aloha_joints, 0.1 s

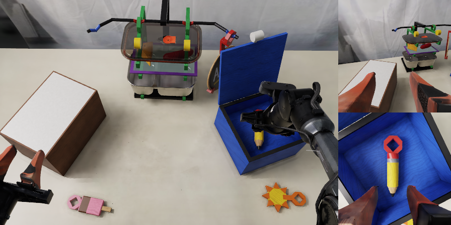R joints 3 95 -65 -1 52 13, 347 -285 137, 24 -4 -97, -17 -99 -1, 45. L joints -10 18 -28 4 26 -4, 192 254 320, 97 -18 -18, -19 -98 -3, 49. Camera -20 -20 849, 50 0 -86, 1 -100 0
[-0.167, 0.314, -0.495, 0.077, 0.451, -0.075, 0.47, 0.048, 1.659, -1.132, -0.018, 0.900, 0.224, 0.43]

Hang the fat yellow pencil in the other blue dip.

[-0.167, 0.314, -0.495, 0.077, 0.451, -0.075, 0.48, 0.046, 1.680, -1.115, -0.016, 0.860, 0.221, 0.44]
